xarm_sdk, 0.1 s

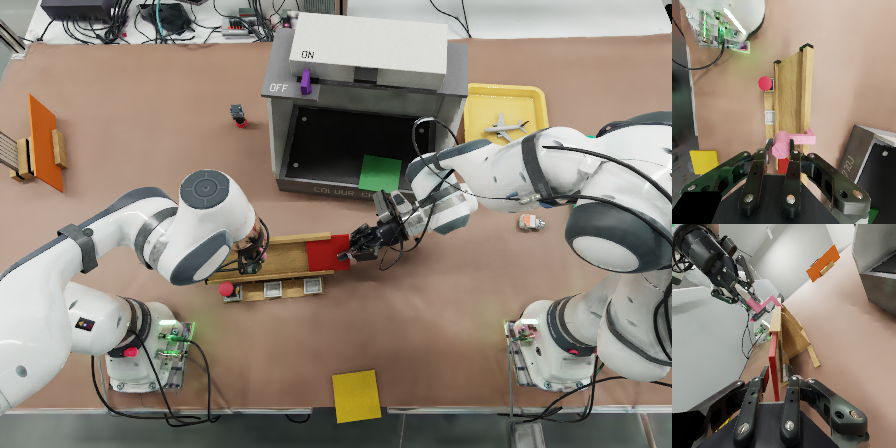R 181 9 98, -32 89 -32, 79 6 -62, 30. L 150 203 208, -1 -1 -100, 100 8 -1, 26. Camera -88 16 1042, 35 1 -94, 0 -100 -1
right.set_servo_cartesian([181.1, 9.4, 98.0, -117.6, -45.9, 40.3])
right.set_gripper_position(303)
left.set_servo_cartesian([150.1, 203.2, 207.8, -179.6, 0.4, 94.9])
left.set_gripper_position(265)

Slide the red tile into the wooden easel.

right.set_servo_cartesian([181.9, 0.0, 103.1, -117.8, -45.9, 40.7])
right.set_gripper_position(304)
left.set_servo_cartesian([150.1, 203.2, 197.0, -179.5, 0.1, 94.6])
left.set_gripper_position(4)
